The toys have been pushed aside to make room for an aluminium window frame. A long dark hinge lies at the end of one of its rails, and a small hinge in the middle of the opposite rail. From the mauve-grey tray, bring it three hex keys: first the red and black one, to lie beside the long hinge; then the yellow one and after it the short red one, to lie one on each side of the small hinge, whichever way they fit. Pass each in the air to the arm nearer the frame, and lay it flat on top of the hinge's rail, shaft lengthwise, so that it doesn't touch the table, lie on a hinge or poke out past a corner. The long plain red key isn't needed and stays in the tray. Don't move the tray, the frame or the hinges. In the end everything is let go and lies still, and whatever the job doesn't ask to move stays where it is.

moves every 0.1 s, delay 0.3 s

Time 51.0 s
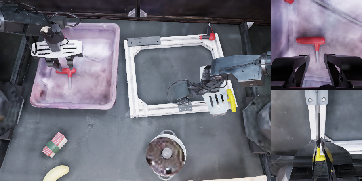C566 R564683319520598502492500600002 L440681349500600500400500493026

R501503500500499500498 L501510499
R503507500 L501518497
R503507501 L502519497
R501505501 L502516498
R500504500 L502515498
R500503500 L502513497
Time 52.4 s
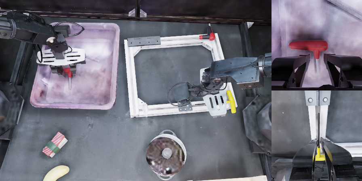C566 R564686319521598502491500600003 L440692349500600500400500493026

L501500498
L501501498
L501500497
L501500498
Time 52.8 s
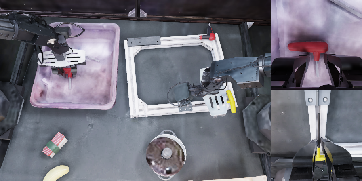C566 R565686319521598502491500600003 L440693349500600500400500493026

hold
hold
hold
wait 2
R500500500500499500517 L500500499500500500473
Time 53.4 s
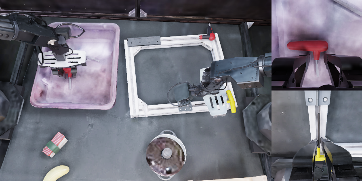C566 R565686319521598502491500600003 L440693348500600500400500493026

R500500500500499500517 L500500500500499500473
R500500499500500500513 L500500500500500500486
L500500500500500500487
L500499500500500500487
L500499500500500500487
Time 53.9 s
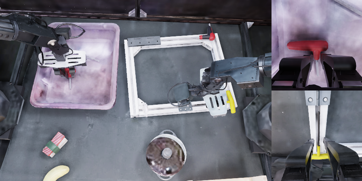C566 R565686319521598502490500600017 L440693348500600500400500493013

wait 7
L501489501
L500478500
L502465502500501499490
L506458503
L506456503501502498490
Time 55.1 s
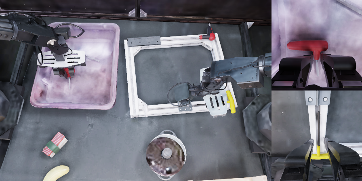C566 R565686319521598502491500600018 L440692347498600500400498493013

L510455503501509498490
L513455503501516498490
L512467502501513498490
L513477501501515498490
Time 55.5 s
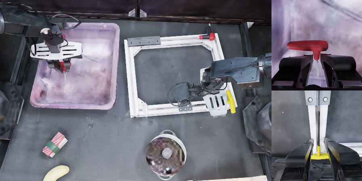C566 R565686319521598502491500600018 L440679347498600499400498495013

L515483501501519498490
L517488501501523498490
L518493501500524499490
L518497502500524499490
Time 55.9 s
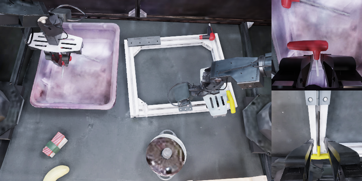C566 R565686319521598502491500600018 L442670347498600500401498513013

L517498501500524499490
L518498501500523499490
L518498501500523499490
R500491500 L519498500500523499490
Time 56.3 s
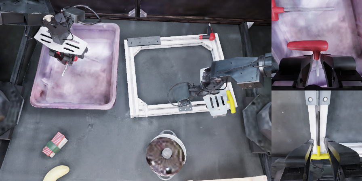C566 R565686319521598502491500600018 L446668347499600500409499541013

R500482500 L519497500501524498490
R497469501500500501508 L518497500500522499490
R494461502500501501508 L517497501500521499490
R494466503500501501505 L514498502500516499490
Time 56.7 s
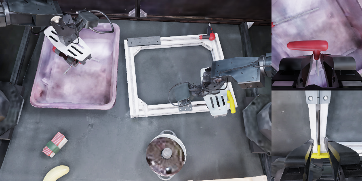C566 R565685319521598502491500600018 L450668346498600500424499565013

R490468506500505501506 L515498501501517498490
R487469509500509501506 L517498500501520498490
R482472515500514501506 L519497501500523498490
R478476518500518501500 L519497501500523498490
